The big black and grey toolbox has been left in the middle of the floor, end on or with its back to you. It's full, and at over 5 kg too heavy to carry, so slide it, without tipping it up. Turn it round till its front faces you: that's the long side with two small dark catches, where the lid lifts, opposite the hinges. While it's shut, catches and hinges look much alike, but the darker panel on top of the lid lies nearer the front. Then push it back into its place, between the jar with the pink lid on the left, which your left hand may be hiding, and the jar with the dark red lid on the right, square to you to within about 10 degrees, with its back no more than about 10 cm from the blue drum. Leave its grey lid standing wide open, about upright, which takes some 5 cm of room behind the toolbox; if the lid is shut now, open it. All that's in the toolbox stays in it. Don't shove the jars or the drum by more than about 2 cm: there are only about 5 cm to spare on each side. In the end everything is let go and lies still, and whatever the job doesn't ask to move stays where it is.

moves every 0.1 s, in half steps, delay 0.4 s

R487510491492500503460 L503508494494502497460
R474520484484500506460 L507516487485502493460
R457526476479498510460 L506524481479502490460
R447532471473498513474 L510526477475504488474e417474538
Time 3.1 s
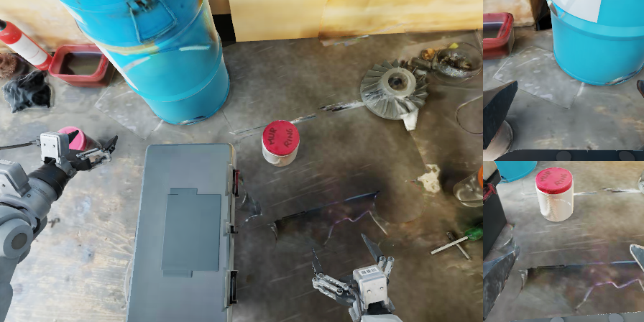C573 R531656251480557580597499525102e556563116 L399652314515556582598500482101e369612164

R462520482483498510486 L505518485483502494486e407468537
R462518486485498510494 L499522486482504500494
R455532474475498511500 L521534474475506488500
R464520482483498508500 L503522488483504496500
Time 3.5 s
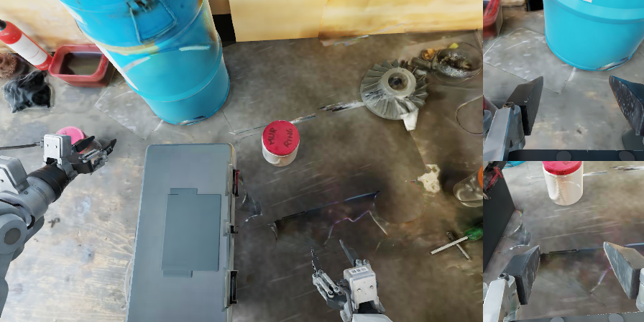C573 R524662245476568569597509524052e557564117 L403657309522565572597488481052e364610167

R464518485483498508500 L507524485483504496500e444462546
R453532473475500511500 L518530476475504490500e436450561
R464520485485498508500 L501520488484504498500
R462520484483498510500e525504534 L507520489483504496500
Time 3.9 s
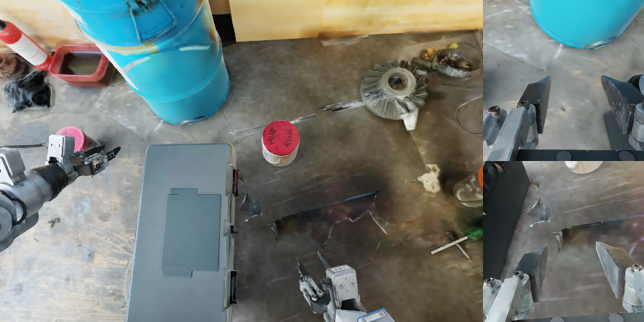C573 R517667241471575560595518523047e558566120 L403662306526573563597482481046e346602177

R455532472473500513500e533508549 L518532476475504488500
R468526479483498508500 L505522489483502496500e467460550
R468526481483498508500 L503522490483504496500e473460551
R457534470473498511500e519518546 L516530478475506490500
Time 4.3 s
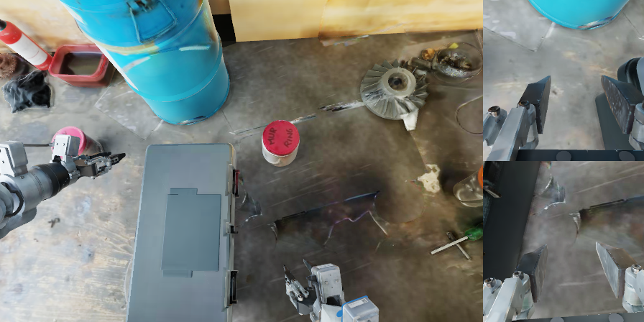C573 R509672237465581548594529520047e559569124 L407666302533580550594472482046e337595186

R466522483483498508500e529504549 L507524487481502496500
R470526483482496506500 L507522489483502496500e487466550
R457536470475498511500 L518528478475504490500e485450568
R466524483483500508500e510514539 L501522490483504496500
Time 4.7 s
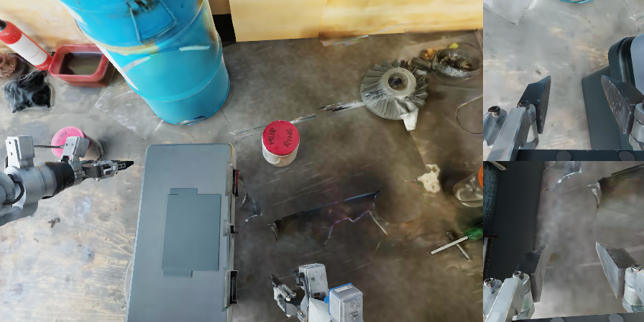C573 R500678231458585533591539514047e562572131 L410672297540584536591463485046e333588196

R473522487485500508500e521506548 L501520494485502495500
R472526479481498508500 L510524483479502492500
R468528477481498506500 L509524487481504494500e502458560
R485516489490498503500e521496546 L500514496492502499500
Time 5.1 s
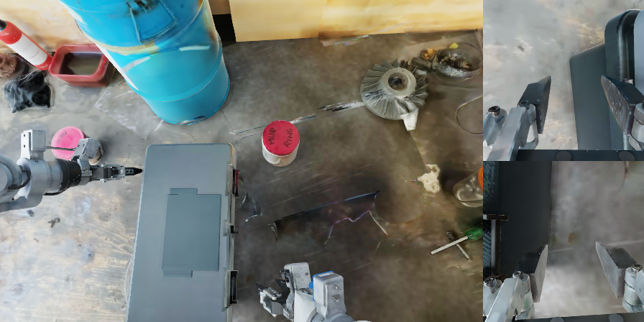C573 R493683226453586521588546509047e565576139 L413675295545586524589456488046e331581206

R487512491492498503500e516496539 L498512498494502501500
R487516487490500503500 L505512491490502497500e505480532
R483514490490500503500 L506510495490500497500e508476535
R487512491492500503500e509500533 L498510498494500499500
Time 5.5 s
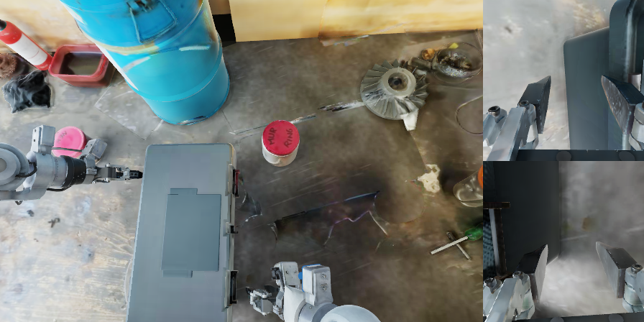C573 R487687223449585511586551505047e567577147 L415679292550586513587451492046e331575215

R489510495492500503500e514494539 L502508498494502499500
R495512492494498501500 L503508494494502497500e506484523
R491510495494498503500 L504506498496500496500
R489508491494500503500e507498529 L500510496494500499500
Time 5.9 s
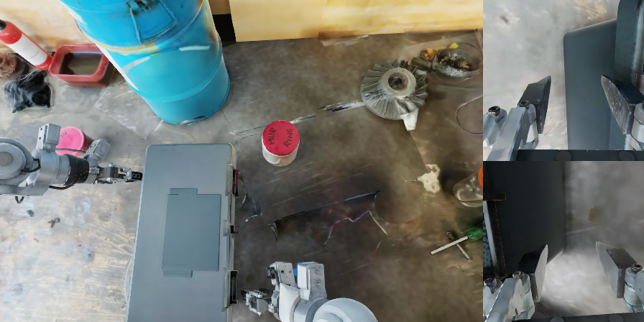C573 R484689221446584506584554501047e569578152 L417681290552585507586449495046e332572220

R494506497e514490535 L502506498e506482523
R502506498
R502502500 L496500502
hold
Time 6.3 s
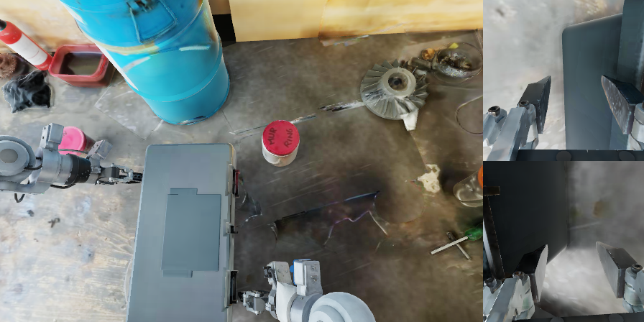C573 R482691219444583502583556499047e570578157 L417683289554584503584446497046e333570223

hold
hold
hold
R488500499 L514500501
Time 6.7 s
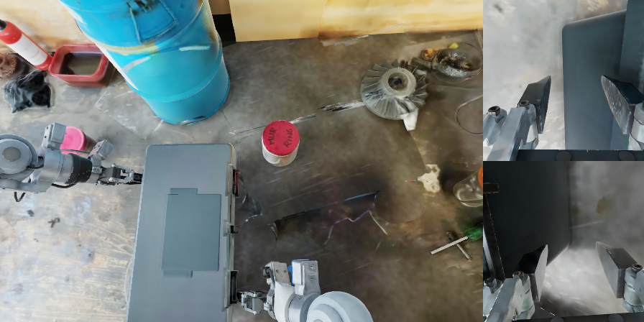C573 R482691219445583502583555499047e571577161 L418683289554584502584446497046e334568226

R472502499 L526500497
R458496498e498510524 L536490498
R457490496e503502532 L536480502e511476529
R465486495 L537474508e512468535
R457478492 L545468510
R453474491497500508500 L552466513503504494500
R449470489497502510500e507494525 L556464514503506492500
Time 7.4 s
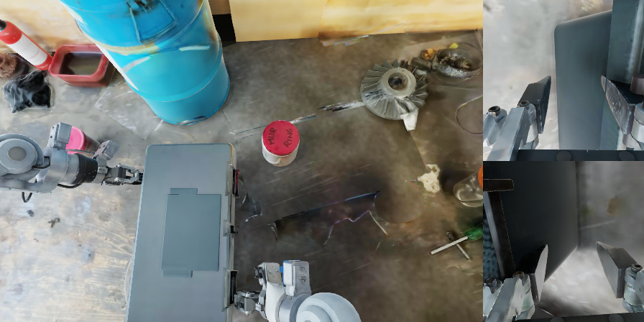C573 R478692219446584502584554498047e571578162 L421683289553585502585447498046e335568227

R442468486495504511500e509492529 L558462518505508489500e520474534
R438468484495504513500 L561462522507510487500e522468540
R434466485495506515500 L563462522507514487500
R434462483495508515500 L562466520507514489500
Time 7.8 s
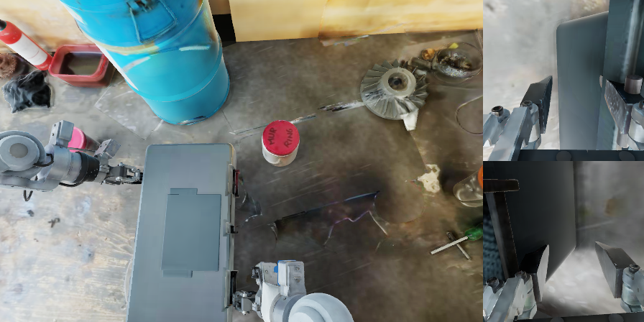C573 R478692219449586502586551497044e572577165 L421682289549587501587451497043e337563232

R432460483495510515500e501500506 L566466519507514487500
R430460483496510517500e501500508 L566466517507514487500e532476537
R432462485495508515500 L566466513505514487500e532468541
R431468489495508515500 L574464513507520485500e541462550
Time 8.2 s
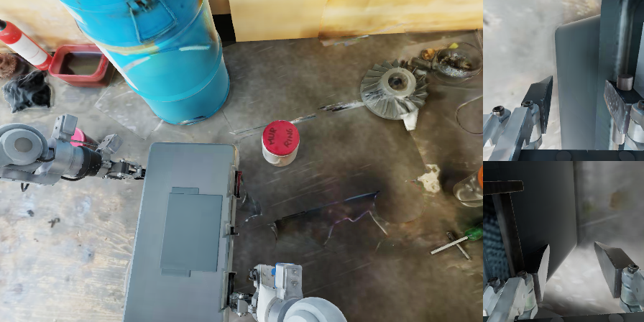C573 R476690218450587503586550491043e573576167 L423680292549587501587452489043e339560236

R427468491496508517500 L582458520509520485500e543468546
R417462490496510519500e487520495 L590458515509524485500e549466549
R407458491496512521500e483524494 L580464516509524491500
R396458488496512521500e479530490 L585468508507522485500e546478540
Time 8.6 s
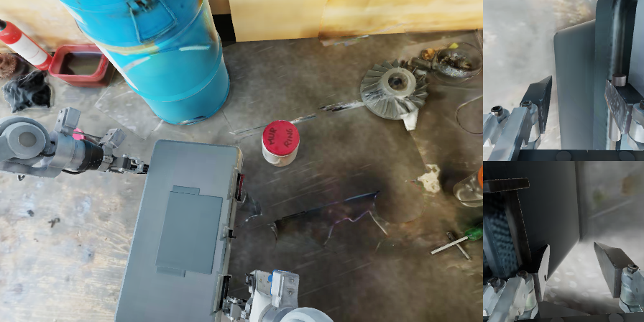C573 R472689215449586504584551483043e573575167 L424679295550587501585451483044e342557240

R400466486496512519500 L582470514507518487500e553472545
R380462486494516523500e468546485 L614470511508526481500e574470559
R398464482494512521500 L588466513509522487500
R423456492496512519500e485520487 L570468495503518488500e535484525
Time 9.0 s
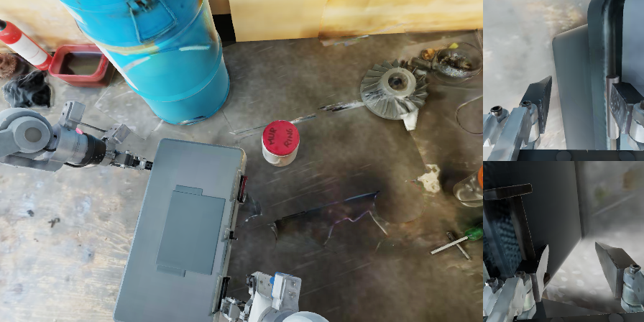C573 R473688215449586505583550477045e573575167 L424678297549587500584452475044e346554244

R423456494496510519500 L566476497503516490500e543478530
R427456497496508517500 L566476493503516488500
R430462503498510516500 L561476492503516488500
R432460507500510516500 L561476492503516490500
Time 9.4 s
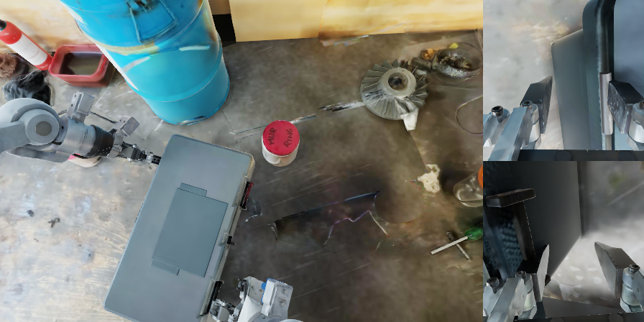C573 R464687214447584508578552467044e571578165 L432676301552586499579452461043e351551249

R431454509500512516500e483520490 L561474490503516488500e532482519
R429456511498512516500 L563470492505516487500e534478521
R439458514500510516500 L567468485503516488500e532480519
R424456520498516518500e475530488 L567470487503518488500
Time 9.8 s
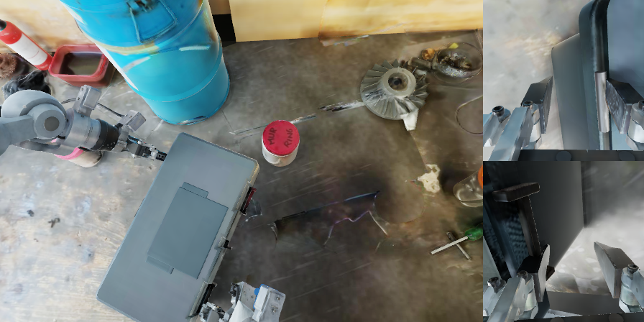C573 R460685212446584508575552460044e569580163 L435674303552585498575453453043e356547252

R426460520500514516500 L567470487503516488500
R408456527500518520500e462542484 L565476487503516488500
R418454522500514520500 L565482487503516488500
R446462524501512514500 L564488481503516490500
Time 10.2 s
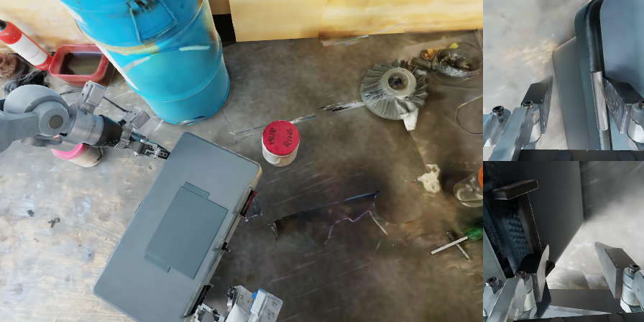C573 R458684211445583508572552454045e568582162 L439673304553585498570455444042e360545255

R450466525501510512500 L564488477503514490500
R450464525501512512500 L566484475503516490500
R453462529501512512500 L566482473501516490500e529494511
R453462531501512514500 L565480471501516488500
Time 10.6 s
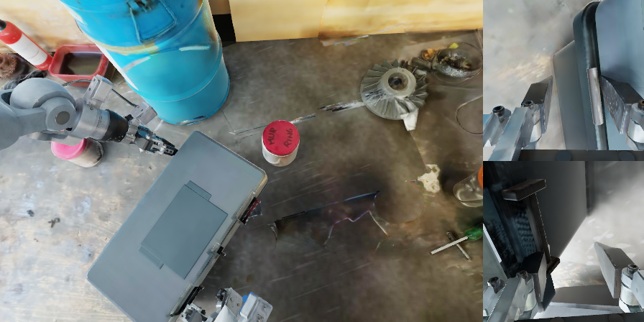C573 R449683211442581511565553445043e564586160 L443671307554584498564457436042e364544256

R453464535503512514500 L565476469501516488500
R451468537503514512500 L563476468501516488500
R454470539503514512500 L563478468501518490500
R439462548504520516500e465532487 L563480468501516490500
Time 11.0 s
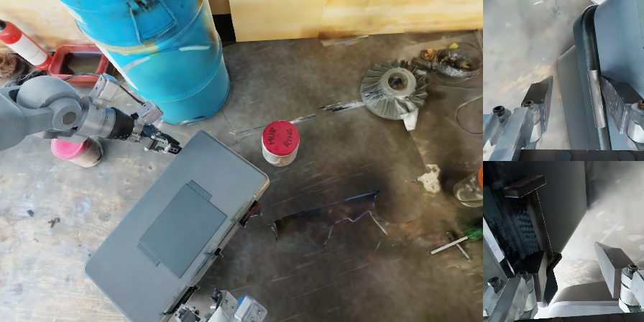C573 R445681211441580511559553439043e562588158 L446671308555584499559461430042e366544257

R439454550506514518500e469528489 L557478466497512490500
R447460548506512516500 L553478465497512490500
R459458548507512513500e481516494 L551482463497514490500
R461458548507512513500 L553484463499514490500e504508500
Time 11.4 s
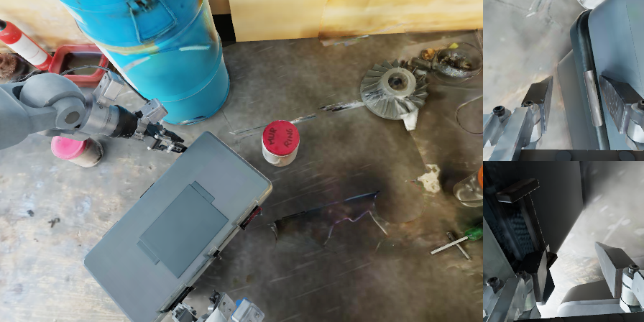C573 R444682211441580513556551435044e560589157 L449669308556583499554464424042e368542258

R468462545507510511500 L552486461497512490500e504510500
R471464547507512511500 L554486458495512490500
R476464545507510509500 L550486459495512490500
R482466542509506507500 L548488457495510490500
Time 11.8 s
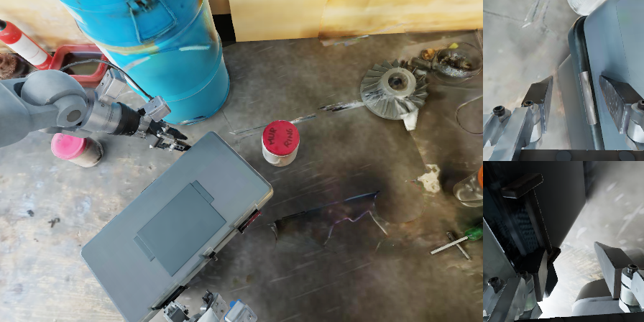C573 R439680212439578514550552431043e557592155 L451667309556583500549466420042e369542258

R486466542511506507500 L544486457493508491500
R488468541509506507500 L544488457491506491500
R490470539509504507500 L542488458491506493500
R500500500500500500500 L500500500500500500500
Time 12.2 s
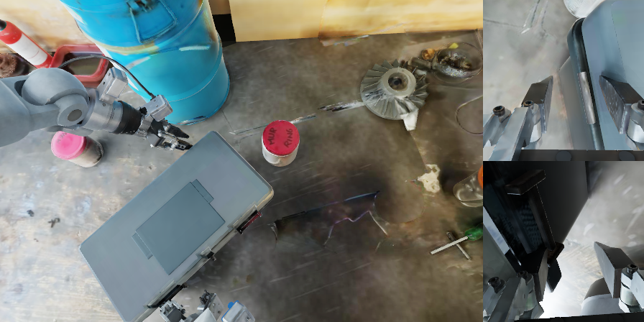C573 R437679213438577515547552429043e557592154 L452666309557582500547467418042e369542258

R500500500
R498498504 L504500496
R496496504 L504500496
R496496504 L505500493
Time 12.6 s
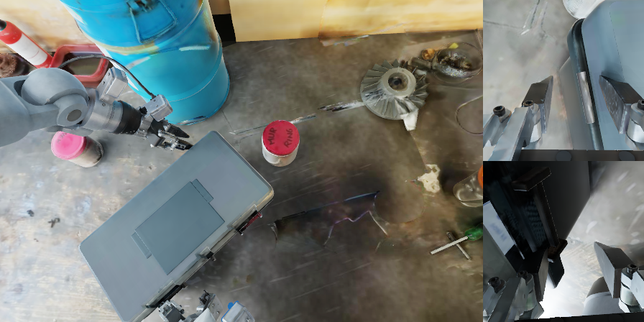C573 R437678213437576516546553429043e557592154 L452666309557582500548467418042e368541258

R496496504 L506500495
R496494504 L504500496
R496496504 L504500496
R496496504 L506500495
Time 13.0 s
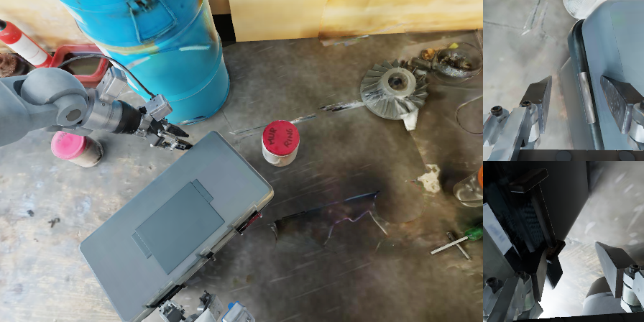C573 R437678213437576516546552428045e557591154 L452666309557582500548468418044e368541258

R496496504 L506500495
R496496504 L504500496
R496496504 L504500496
R496496504 L506500495
R496496504 L506500495
R496496504 L504500496
R496496504 L504500496
R496496504 L506500495
R496496504 L506500495
R496496504 L504500496
R496496504 L504500496
R496496504 L506500495
R496496504 L506500495
R496496504 L504500496
R496496504 L504500496
R496496504 L506500495
R496496504 L506500495
R496496504 L504500496
R496496504 L504500496
R496496504 L506500495
R515514492504498502500 L502490496
R536534480506494501500 L500484498
R534536478 L502488500
R517556490502496496500 L496482502
R502570504504496500500 L490474499
R508570501502496498500 L490474501
R505570514502494496500 L487472495502494500500
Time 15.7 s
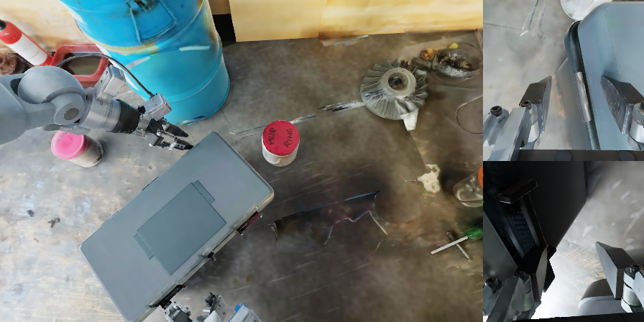C573 R441682212436575517547555431046e558590153 L452664309557582500547467418045e367540258

R492572525504494498500 L481468490502492500500
R496554521e467528509 L487476489
R499524506e482514500 L491476487502494500500e462488486
R493502507 L482472482502492500500e449486477
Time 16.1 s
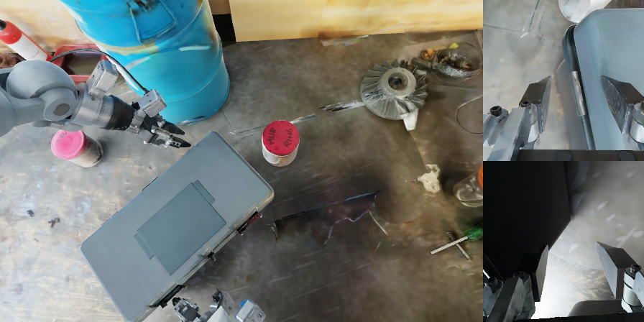C573 R440694213436575517549558435046e555594155 L450659309557582501548467419045e364536257

R476484521 L476466476502492498500
R466470538 L477468476504492500500
R459458548 L473472475504490500500
R451442557505502506500 L471476473504492498500
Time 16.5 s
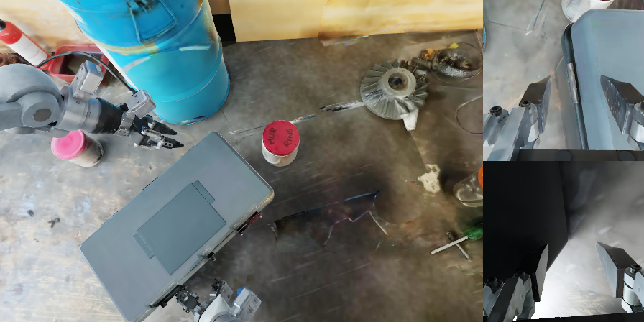C573 R439700217436575518550558436046e550598156 L447655307557582504552468421045e357533254

R436440567505506508500e467526515 L463482474502492498500
R438450561507508513500 L457486476502490500500
R449460553507508513500 L456492480504490500500
R459468548505508510500 L458498480504492500500
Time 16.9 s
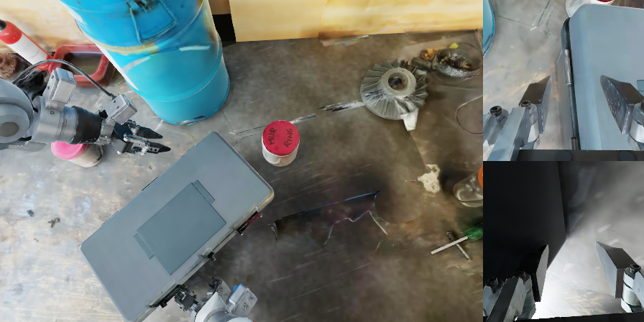C573 R438699217440579513554552434045e548600158 L440648302558581511557470424045e345529248

R459470550505510510500 L454502483502492500500e454508458
R446468558505512512500e462522506 L452502485502490500500e455512456
R446466558505512512500 L454506485502490498500
R461464552505510510500 L458506482504492498500
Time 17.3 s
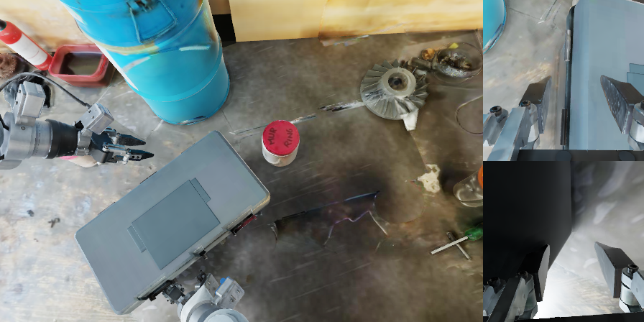C573 R432696220438577515551554433044e544602158 L431647298557580517562471427045e336527241

R456466559505512512500e469518507 L452506483502490500500
R448460566507514513500e467520507 L450508483502490500500
R445456572505516514500e463520508 L452506487504490500500
R448458564505514514500 L450504485504490500500
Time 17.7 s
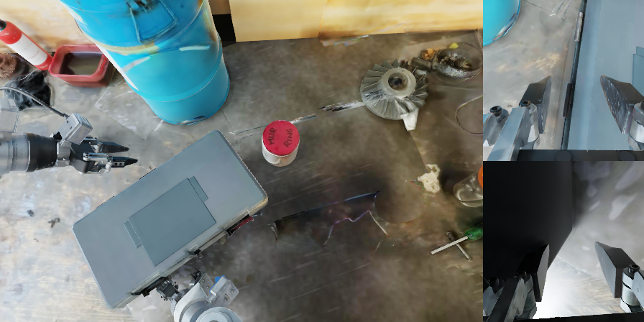C573 R428696222437576516547553430045e541604158 L422647295557579522566472431045e328528232

R445458570505516514500e461520508 L452504483502492500500
R447460568507514513500 L452506487502490500500
R468464558507510511500 L453506489504490500500e473512452
R472468557507510509500e479512508 L450506485504490500500e471512447
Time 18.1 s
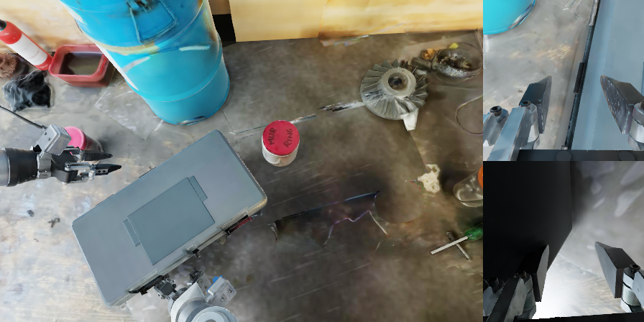C573 R426695223437576517543553427044e539605158 L412648292556578528571472435045e321528224

R472468557507512509500 L450504483502490500500
R476464557507512509500 L452502487502490500500
R474468559505512510500 L452504487504490500500
R470464565507512509500e475512511 L452506487504490500500
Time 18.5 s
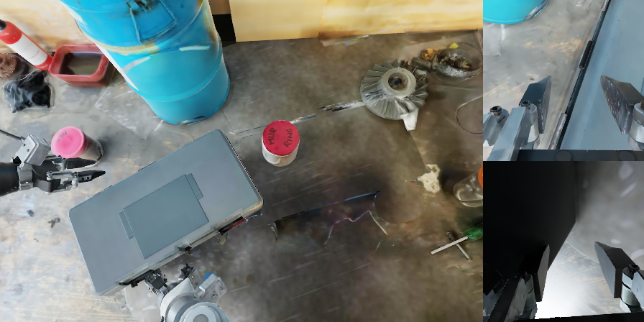C573 R420693227435573520537554425044e535607157 L404649290555577533574473439045e317529216

R470464565507512509500 L450508483502490500500
R474466565509512509500 L450508485502490500500
R476468565509512509500 L452508485502492500500
R473464573509514511500e475512515 L454508485502492500500
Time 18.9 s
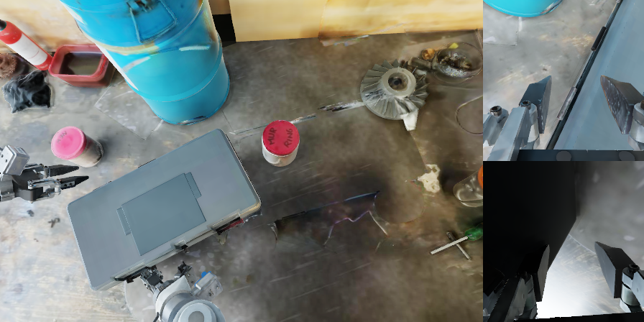C573 R416692230434572522532553422043e532608157 L393649287552576539579474444045e312530206

R466462584509516511500e470514519 L450506485502490500500
R469466575507514509500 L448508483502490500500
R485460572509514509500e485508514 L448506483502490500500
R482454582511516511500e484508518 L448508485502490500500
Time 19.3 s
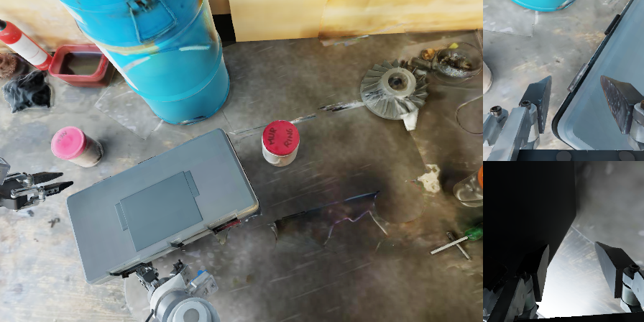C573 R414691232433570524528554421045e529609157 L383650284550574544582475449045e309530198

R480462578509516509500 L448508487504490500500
R483458586511516509500e482510520 L448508483502490500500
R482456598511520511500e478512524 L450508483502490500500
R474458603509520511500e471514531 L459508490502492500500
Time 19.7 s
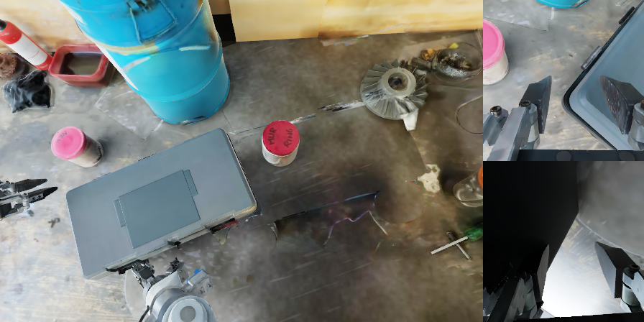C573 R411690233432569526523553419044e527610157 L373650281548573549585475454045e308530190

R477464587511514507500 L467510491
R479460593511516509500e479512530 L471506493500496500500
R477458607511518509500e475514535 L475506494502494502500
R484460584513512507500 L481508496
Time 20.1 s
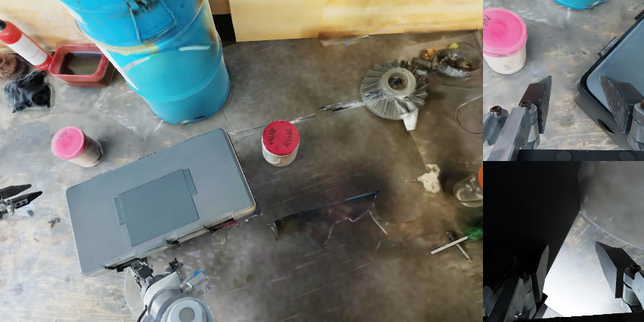C573 R410689235432568527520553417045e527610157 L365651279545572554588475459045e307530184

R489456588513512507500e489508527 L486510497500496500500
R489454592515514507500e491508531 L490508501
R490460579513512505500 L492510499
R492464583513512505500e489508529 L490508499
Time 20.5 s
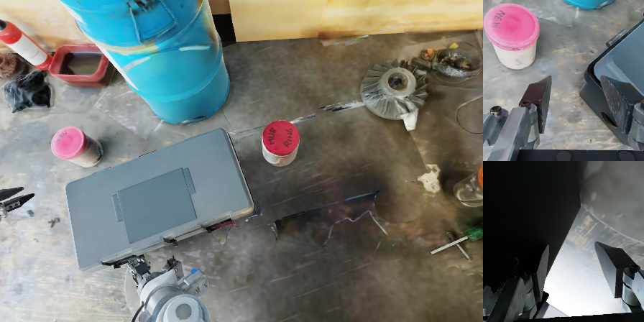C573 R408689236431567528517552416045e525611158 L361652278543571555589476461045e307530182

R491462587513512507500e491508533 L486508497500498500500
R495468575513510505500 L490506499
R498472579512512503500e487508529 L496508500
R500468584514512503500e487508531 L500508502
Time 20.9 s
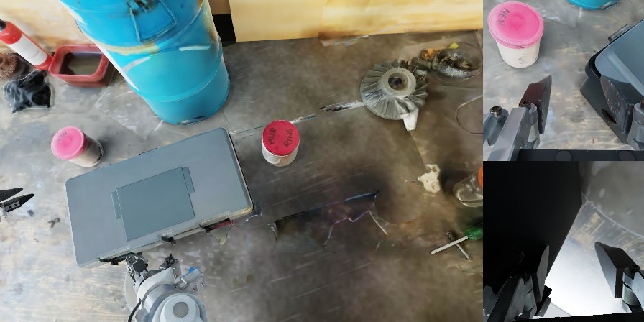C573 R407687238431566530514552416045e525611159 L359653278543571556589475462045e307530182

R503472566512508503500 L500506502e499502494
R500500500500500500500 L500500500
R500500500 L500500500
R501498506
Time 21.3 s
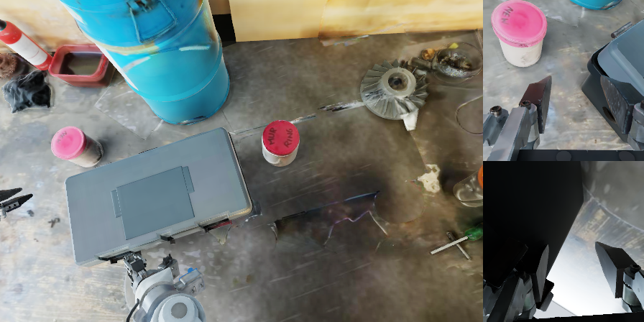C573 R406686239431565531512553416045e525611160 L358654278543570557589475463045e307530183

R501498506
R501498506
R501498506
R501498506
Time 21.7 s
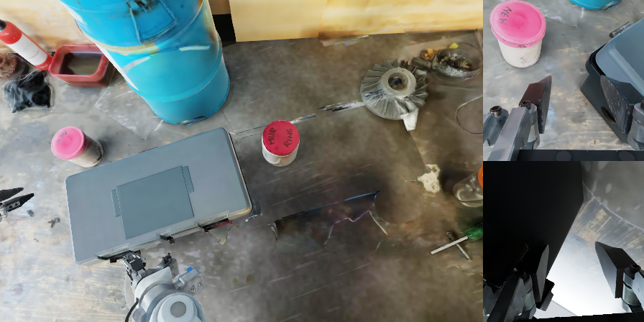C573 R406686239431566531512552416045e525611160 L359654278543570557590475463045e307530183

R501498506
R501498506
R501498506
R501498506
R501498506
R507516493506500499500
R512534479510500499500
R515554484508500495500
R511566493503498494500
R499538506
R497508508
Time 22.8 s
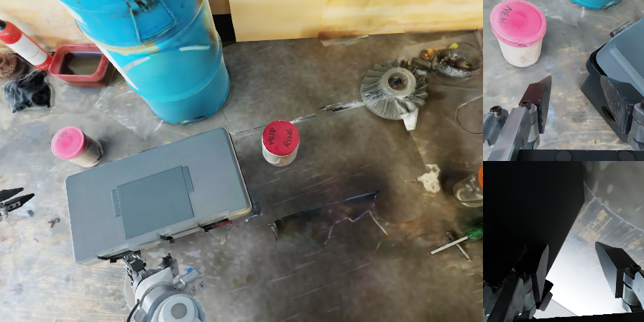C573 R406688239431563535511557418045e525611160 L359654278543571557590475463045e307530183

R487480527
R480466544
R478452557
R477436571507504505500e496506541
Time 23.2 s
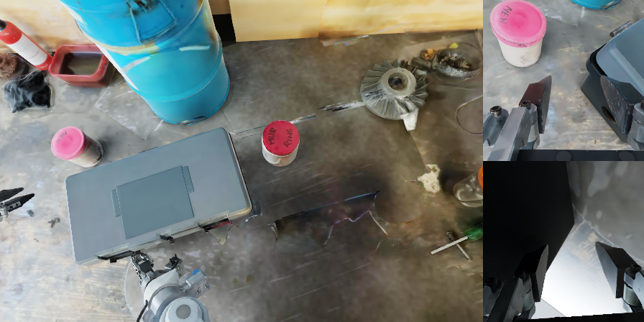C573 R407695240432564535513558420046e524612160 L359654278543571557590475463045e307530183

R468434582509506507500e489508547
R467442576513506509500
R467448576513508511500e481506528
R467454576511510511500
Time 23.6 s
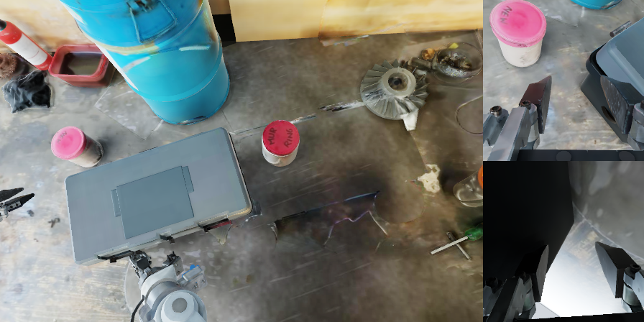C573 R407694240434569530516552416045e523612163 L359654278543571557590475463045e307530183

R466456580511512511500e480508536
R465454592511514511500e478508542
R470458581511510509500
R489462567511510507500e490502523
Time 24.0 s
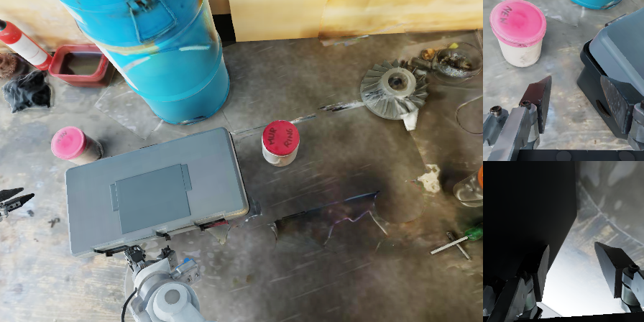C573 R404692243433568531515553417044e522613166 L359654278543571557590475463045e307530183

R486460578511512509500e489504529
R486466576511512507500
R476462603513516509500e474506543
R484464584509512507500e486504542
